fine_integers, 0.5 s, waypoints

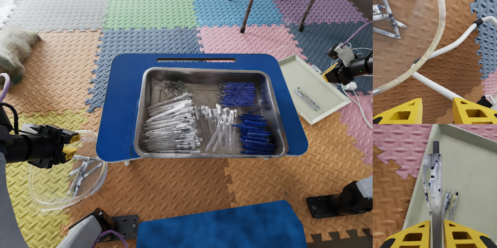R 450 -433 -33, 47 24 -85, 64 -76 14, 7. L 223 445 -13, 38 -28 -88, 82 -34 46, 23. Camera 20 170 474, 45 -8 -89, -9 -99 5
44965,-43254,-3304,-27638,-10750,-8465,703,22286,44455,-1334,22468,14463,2344,2302

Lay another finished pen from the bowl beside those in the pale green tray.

47308,-51077,-11013,-29504,-6733,-4665,0,21586,48974,-10925,21974,17159,1110,2266
